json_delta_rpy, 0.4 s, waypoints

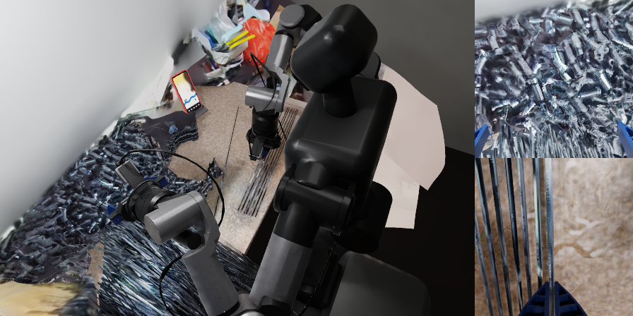R 236 -129 28, 0 1 -100, 100 9 0, 3. L 440 322 250, 80 -21 -57, -26 -97 -1, 102. Camera -35 625 1031, 27 -55 -79, -89 -45 0

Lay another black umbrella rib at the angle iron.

{"right": {"position": {"x": -1.6, "y": -6.1, "z": -9.6}, "rotation": {"roll": 0.0, "pitch": 0.2, "yaw": 0.0}, "grip": 0.00}}
